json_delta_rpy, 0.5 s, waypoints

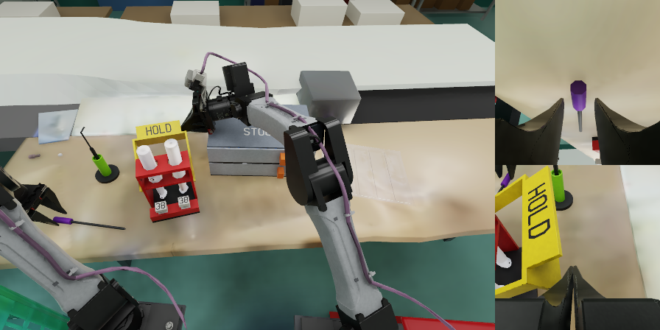R 448 196 144, -16 97 -21, 99 16 0, 0. L 211 490 25, 0 -16 -99, 100 -6 1, 31. Camera -69 -6 628, 64 3 -77, 7 -100 2

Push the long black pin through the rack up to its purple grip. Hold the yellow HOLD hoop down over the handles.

{"right": {"position": {"x": 1.7, "y": 12.1, "z": -7.5}, "rotation": {"roll": -0.7, "pitch": 0.1, "yaw": -1.1}}, "left": {"position": {"x": 0.1, "y": -1.6, "z": -9.9}, "rotation": {"roll": -0.4, "pitch": 0.0, "yaw": 0.0}}}
